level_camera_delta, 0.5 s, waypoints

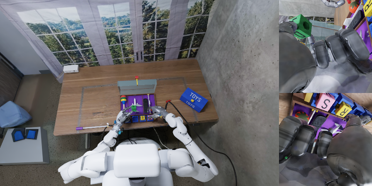R 80 1248 517, -47 88 -10, 0 -12 -99, 43, tips -48 -141 243, -45 -193 243, -15 -141 140, 8 -146 132, 23 -149 128. L -57 1156 519, 92 -31 25, -3 56 83, 33, tips -63 140 232, -63 182 232, -27 144 136, -6 144 133, 13 147 129. Camera 1353, 0 86 51, 100 0 0

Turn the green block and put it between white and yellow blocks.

R475456506476522562507t500501500i500499500 L500501500500500500467t500500500i500500500r500500500l500500500
